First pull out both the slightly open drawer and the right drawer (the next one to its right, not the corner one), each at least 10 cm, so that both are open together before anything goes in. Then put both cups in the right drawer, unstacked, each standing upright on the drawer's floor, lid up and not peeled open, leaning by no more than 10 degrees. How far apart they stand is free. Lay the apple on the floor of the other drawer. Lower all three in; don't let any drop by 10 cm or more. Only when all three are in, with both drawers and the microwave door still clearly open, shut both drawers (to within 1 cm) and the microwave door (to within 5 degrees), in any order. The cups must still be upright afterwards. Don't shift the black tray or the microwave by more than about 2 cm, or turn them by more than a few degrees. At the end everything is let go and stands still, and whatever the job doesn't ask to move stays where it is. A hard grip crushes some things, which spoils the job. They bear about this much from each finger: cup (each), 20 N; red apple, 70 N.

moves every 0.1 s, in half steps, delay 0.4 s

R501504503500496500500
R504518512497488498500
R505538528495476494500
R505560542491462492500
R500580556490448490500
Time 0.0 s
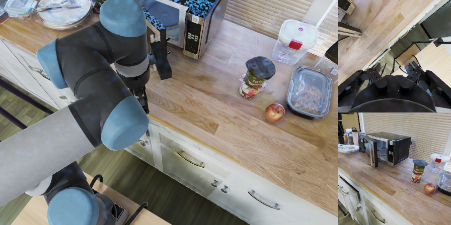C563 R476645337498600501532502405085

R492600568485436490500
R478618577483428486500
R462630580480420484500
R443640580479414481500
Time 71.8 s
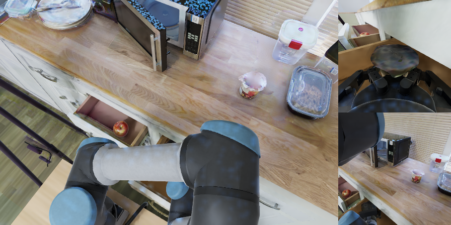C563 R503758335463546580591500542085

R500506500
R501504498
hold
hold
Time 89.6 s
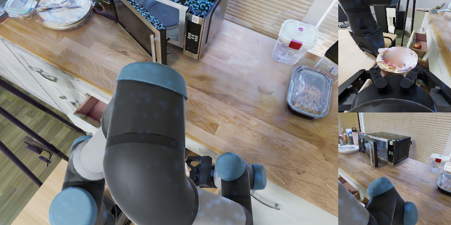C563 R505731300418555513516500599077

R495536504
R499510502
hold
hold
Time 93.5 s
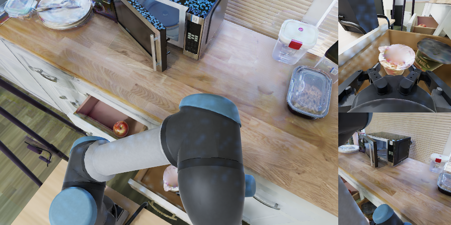C563 R508755301419557515518500598085

R528482495
R526482494
R526480494499500494500
R527478497498500492500
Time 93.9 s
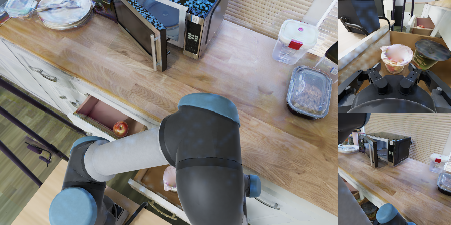C563 R511753301419556515518500598085

R525480495498500492500
R521478498497498483500
R520474499496498478500
R517476500496498478500
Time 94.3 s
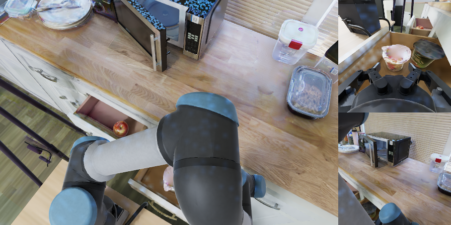C563 R515750300420558515518500598085

R517476500496500478500
R516474501495498475500
R516474501497500476500
R513474502496498478500
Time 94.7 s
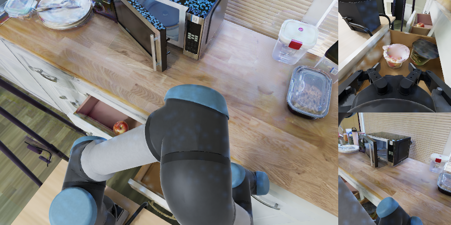C563 R518746299426566513517500598085

R514474500495500475500
R513476502496498478500
R513476502496498478500
R513474502496498478500
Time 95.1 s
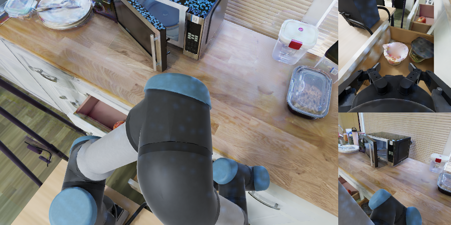C563 R520743300435575511517500599085

R512474501496500478500
R513474502498500479460
R513472502497498476460
R513474502498498479460
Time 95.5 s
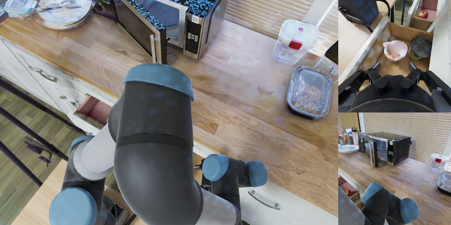C563 R522738300447584508516500599085

R513474502496498478460
R515474503496500478460
R512474504496498478460
R506486502498500489473
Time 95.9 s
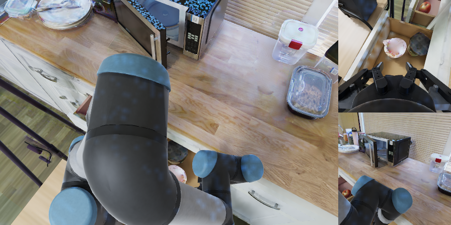C563 R524734300459591507515500599054

R502494501499500497487
hold
hold
R503498499
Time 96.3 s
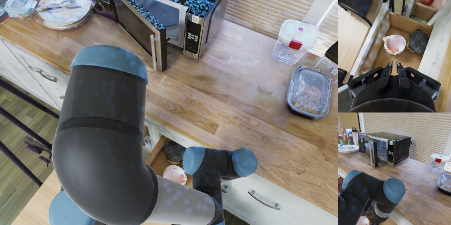C563 R526731300469595505515500599002

R503498499
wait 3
R497500486499502497499
R488502450499510497499
R471506405499522494499
R452510369499532494499
R432512359497538493499
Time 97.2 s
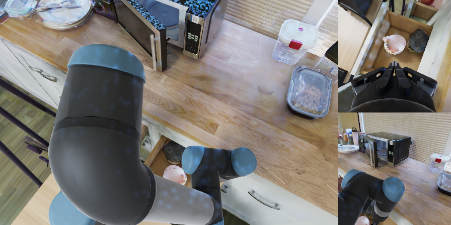C563 R526730300469595505515500599001

R418512366497538493499
R414510389497536493499
R422508419498530496499
R447504454498520499499
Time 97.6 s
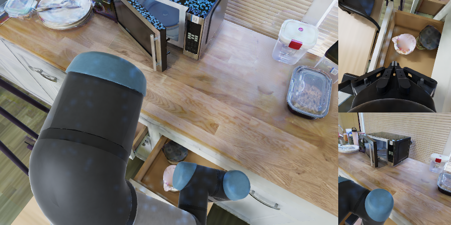C563 R519732280474596509532500595001

R475502480500510500499
R493502495
hold
hold
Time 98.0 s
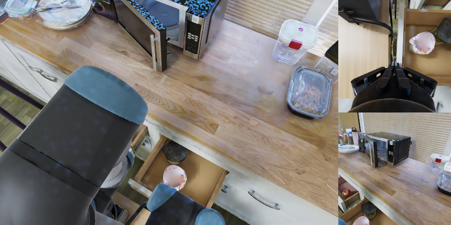C563 R505733264478597512550500587001

hold
hold
R497512501
R499524502
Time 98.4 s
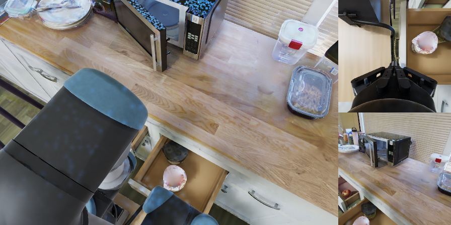C563 R504733263479597512551500586001

R499526502
R499528502
R499530502
R499528502
R503518507
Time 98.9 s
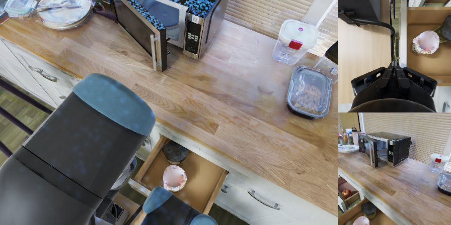C563 R504737263479597513551500586001

R505510511
R509508518
R511504520500504500499
R515502525504512501499
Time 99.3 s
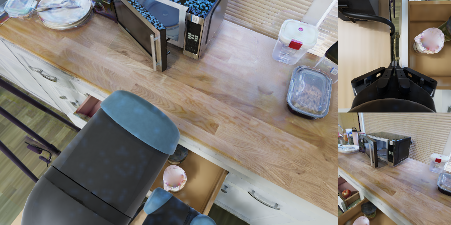C563 R504741263479597513551500586001

R518502527508520503499
R517502524508518503499
R517502524508518503499
R519502525508520503499
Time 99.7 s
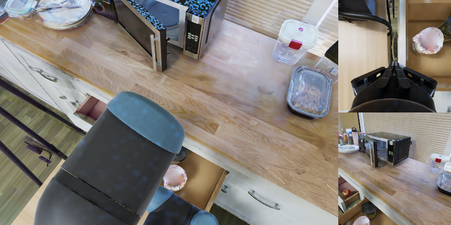C563 R506742266479597513553500585001

R517502524508520503499
R519500525506520502499
R518500527506520502499
R522502532509522501499
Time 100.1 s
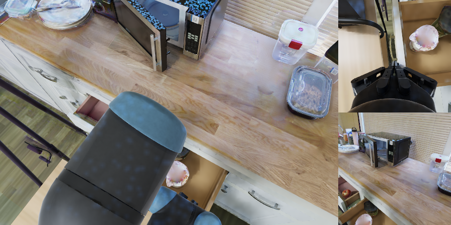C563 R508742271479596521563497577001

R517502524508518503499
R517502524508518503499
R517500524508520503499
R520502531509522501499
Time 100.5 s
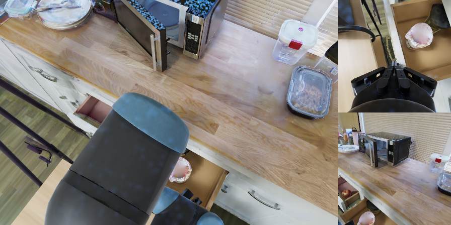C563 R511742276481594528573495568001

R518502527509520501499
R521502526508520503499
R521502526508520503499
R523502530508522503499
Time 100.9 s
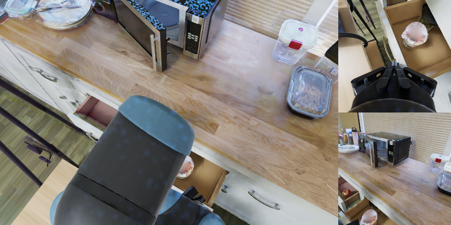C563 R514742280483592535581493559001

R520502528508520503499
R520500528508520503499
R520500528508520503499
R521502529509522501499
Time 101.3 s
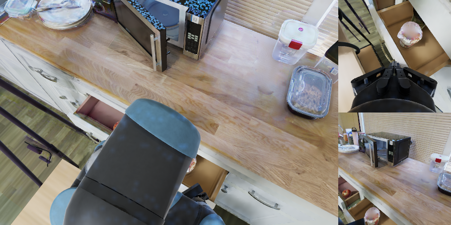C563 R517743285487590541588491548001

R520502528509520501499
R520502528509520501499
R518500530508520503499
R518502530508522503499
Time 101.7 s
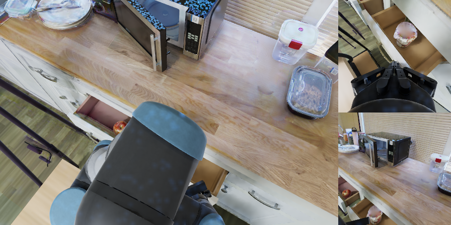C563 R519743290490588547593491535001

R517502529508520503499
R517502529508520503499
R516502530508520503499
R517502531508522503499
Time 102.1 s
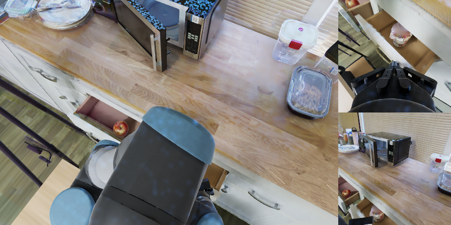C563 R523743295496585552597491523001

R514502529508520503499
R514502529508520503499
R516502530509520504499
R517502531509522504499
